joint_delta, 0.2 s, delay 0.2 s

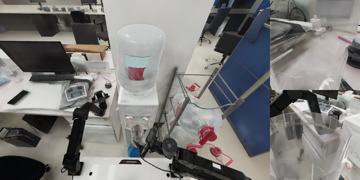R joints 70 25 21 -6 10 0, 125 -68 225, 51 84 -18, 86 -51 0, 69. L joints -11 141 73 68 -38 0, 579 299 46, 89 46 -8, 46 -89 -2, 74. Camera -105 -57 834, 69 1 -73, 2 -100 0

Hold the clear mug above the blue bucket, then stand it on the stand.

R500500500499500500459 L499501503500494498514
